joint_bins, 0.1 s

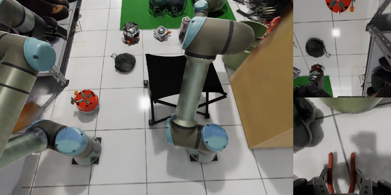R joints 76 -51 83 -122 -105 -88, 691 -414 34, -7 -25 -96, -96 28 0, 55. L joints 71 -127 111 -104 -83 -14, 376 353 431, 50 -3 -86, 4 100 -2, 88. Camera -189 -26 928, 48 1 -88, -2 -100 -2

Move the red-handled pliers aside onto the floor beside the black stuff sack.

128 128 128 128 128 128 41 128 128 128 128 128 128 255
